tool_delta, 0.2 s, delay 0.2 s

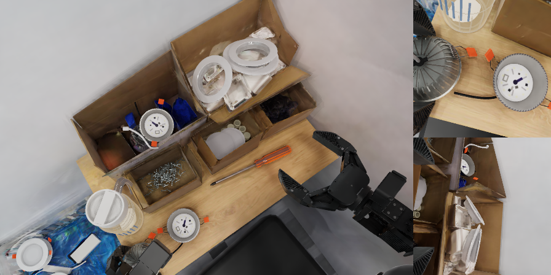R 185 606 182, -69 24 68, 70 -2 72, 108. L -146 800 -60, 4 96 27, 77 14 -62, 91. Camera 816, 1 95 31, 100 -1 0

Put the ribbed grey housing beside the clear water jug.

R500500500500500500499 L499501505500500500479
